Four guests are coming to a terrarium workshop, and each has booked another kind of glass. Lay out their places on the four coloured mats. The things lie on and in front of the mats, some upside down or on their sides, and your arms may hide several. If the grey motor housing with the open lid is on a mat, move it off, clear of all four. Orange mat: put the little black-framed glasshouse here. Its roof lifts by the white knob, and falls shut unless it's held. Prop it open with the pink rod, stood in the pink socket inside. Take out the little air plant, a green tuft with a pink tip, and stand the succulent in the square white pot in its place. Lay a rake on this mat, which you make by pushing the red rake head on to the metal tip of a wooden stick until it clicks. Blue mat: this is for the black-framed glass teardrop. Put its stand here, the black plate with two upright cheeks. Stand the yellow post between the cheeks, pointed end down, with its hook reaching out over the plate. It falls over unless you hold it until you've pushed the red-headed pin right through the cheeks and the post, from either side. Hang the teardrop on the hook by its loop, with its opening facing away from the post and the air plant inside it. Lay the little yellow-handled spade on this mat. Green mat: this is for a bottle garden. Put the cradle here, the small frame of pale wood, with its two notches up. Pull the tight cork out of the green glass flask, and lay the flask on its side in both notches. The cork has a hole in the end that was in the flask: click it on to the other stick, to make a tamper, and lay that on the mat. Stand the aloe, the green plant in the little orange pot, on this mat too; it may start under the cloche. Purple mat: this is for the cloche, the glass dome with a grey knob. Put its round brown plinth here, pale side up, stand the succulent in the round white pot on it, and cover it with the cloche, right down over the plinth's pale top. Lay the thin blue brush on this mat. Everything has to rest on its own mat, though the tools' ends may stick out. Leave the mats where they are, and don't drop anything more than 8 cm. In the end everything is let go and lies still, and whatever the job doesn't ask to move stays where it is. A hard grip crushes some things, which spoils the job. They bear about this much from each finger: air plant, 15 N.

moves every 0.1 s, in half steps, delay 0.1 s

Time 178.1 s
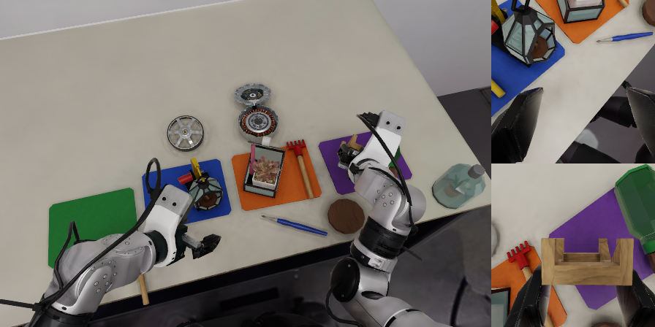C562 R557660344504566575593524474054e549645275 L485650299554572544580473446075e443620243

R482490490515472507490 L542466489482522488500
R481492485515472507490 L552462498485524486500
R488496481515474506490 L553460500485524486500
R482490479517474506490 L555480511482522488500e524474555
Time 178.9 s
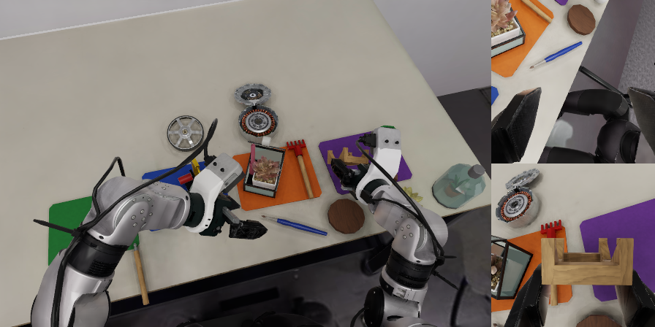C562 R550658338475552581595529511054e562651264 L506642301573567511554453430075e452614262

R474484469519476504490 L537542554491512496500
R467482457525474500490 L516528539494504499500
R459480447530472497490 L499514524
R472482463523482497490 L491500512
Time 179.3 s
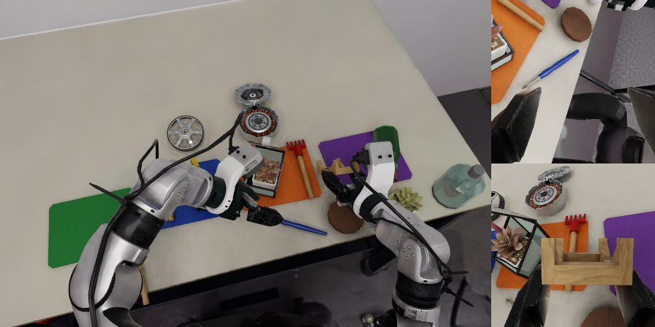C562 R541657329458541581591525534054e567653255 L511647307575566504549448430075e459614269

R468484468527488492490 L496496509
R461494462528492486490 L496494507
R468498462525494487490 L496494507
R461494466530494493490 L499494506
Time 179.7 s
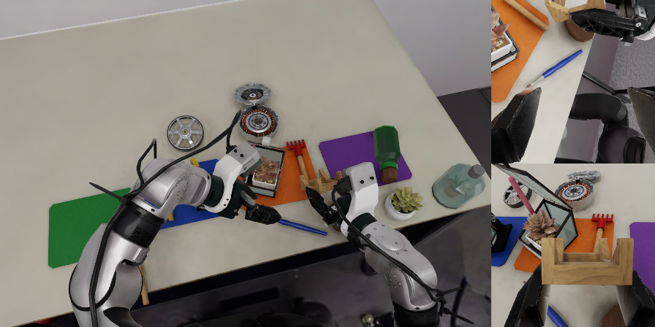C562 R534657323454534582589515543054e569654246 L511647308575566505549448430075e459614269

R460496468532494495490 L499496504
R462498469530494497490
R469498474528494502490
R474498478525494506490
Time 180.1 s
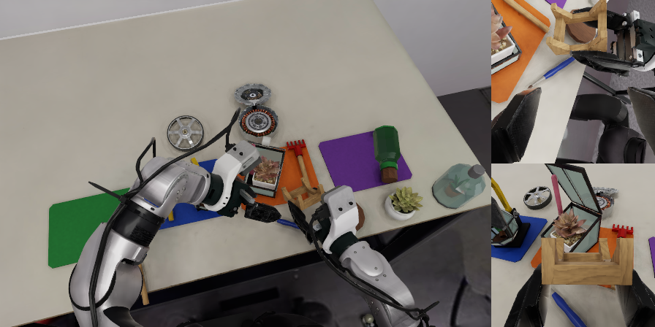C562 R525656317449519584586505551054e569654238 L511647308575566505550449430075e459614269

R482500481521496507490
R492500488516498504490
R498502489511500505490
R500504490509500504490
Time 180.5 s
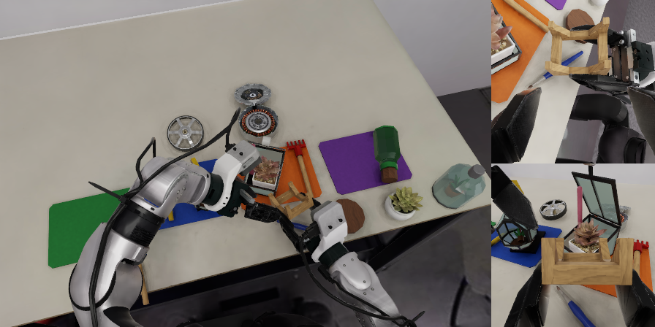C562 R521655315445509583583502555054e568653235 L511647308575566505550449430075e459614269

R500504490509500504490
R502504492509500504490
R502504492507500504490
R502504490507502504490
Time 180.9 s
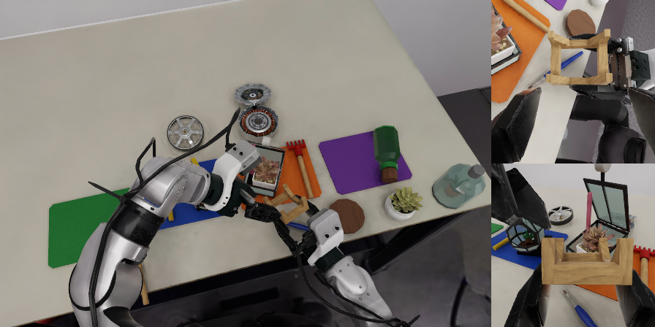C562 R518655314442503581581500558054e568653234 L511647308575566505550449430075e459614269

R506506493
R511506496
R516506500
R518506502
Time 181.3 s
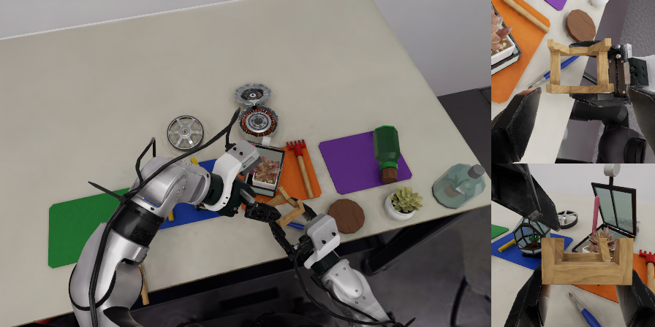C562 R517655312441500581581500559054e567653234 L511647308575566505550449430075e459614269

R518506502
R518506502
R514504501
R510500502
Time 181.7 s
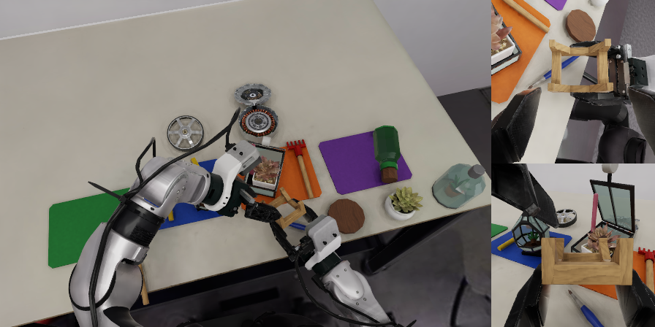C562 R518656312442501581581500558054e567653233 L511647308575566505550449430075e459614269

R506500501
R504498501
hold
hold
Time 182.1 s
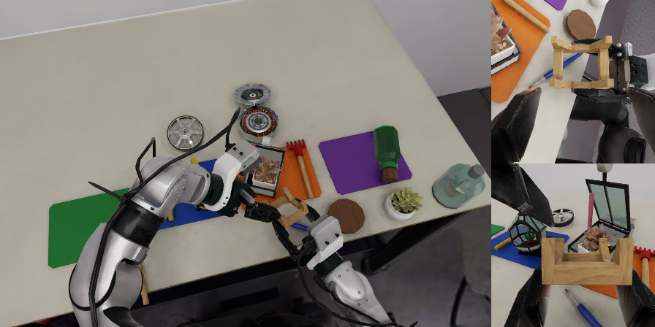C562 R519656312443501582582500557054e567653233 L511647308575566505550449430075e460614269

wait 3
L514514501500500498500
L528526504501500496500
L530530505501500494500
L523526507
L519522506
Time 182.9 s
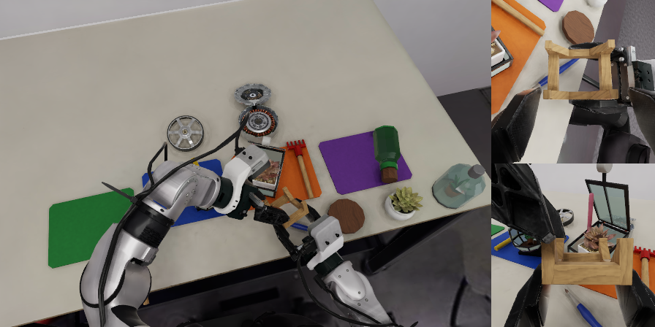C562 R519656312443501582582500557054e567653233 L516651309577564505548448429075e462617270

L518520504
L512518501
L508516500
L508514500
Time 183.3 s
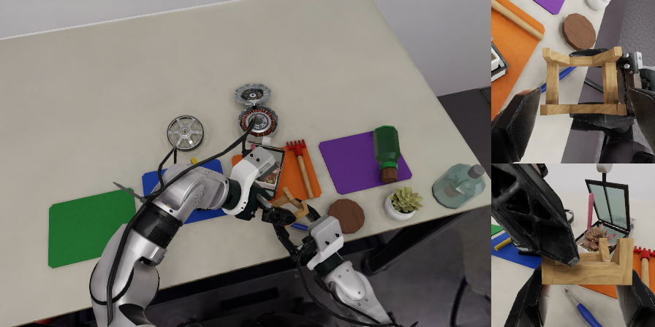C562 R519656312443501582582500557054e567653233 L519653309577564506548448429075e464619270

L510516500
L510516500
L508516500
L504512501
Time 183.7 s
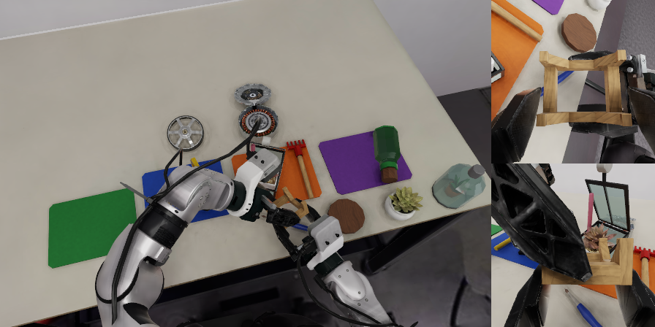C562 R519656312443501582582500557054e567653233 L521654309577564506548448429075e465619271

L500508500
L498506500498500500460
L500506498498500500460
L501504496498502500460
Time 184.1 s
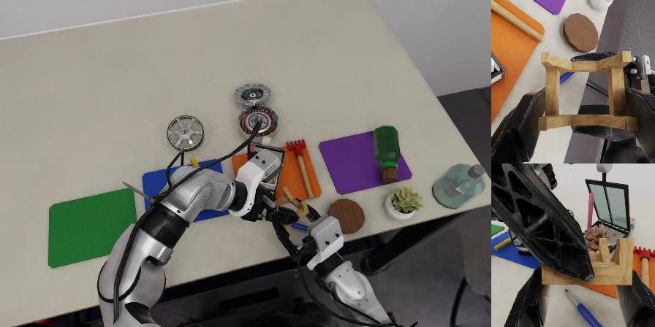C562 R519656312443501582582500557054e567653233 L521655310577564506548448430064e465620271

L500504498500500500460
L500504498500500500460
hold
hold
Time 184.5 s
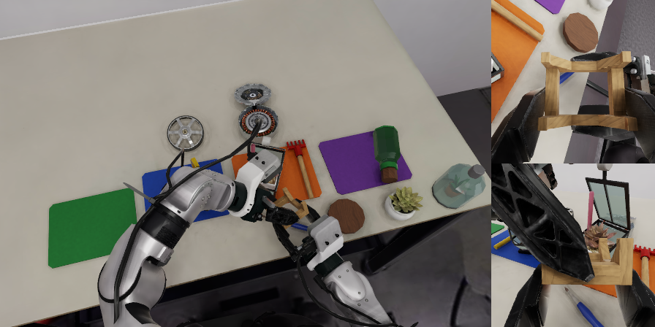C562 R519656312443501582582500557054e567653233 L521655310577563506548448430064e465620271

hold
hold
R500498502502498500514
R500498502502498500514
R500498502500500500512
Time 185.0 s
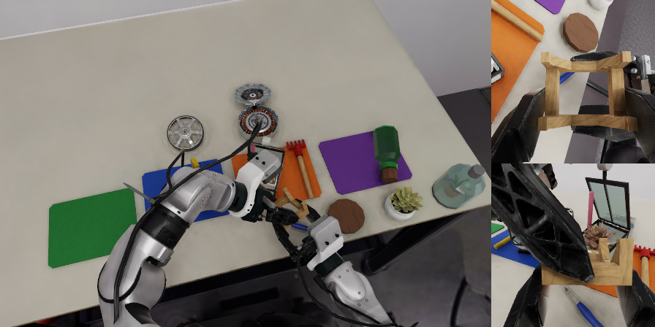C562 R518655313442499582582499558064e567653233 L521656309577564506548448430064e465620271

R500506498
R500506498
hold
hold
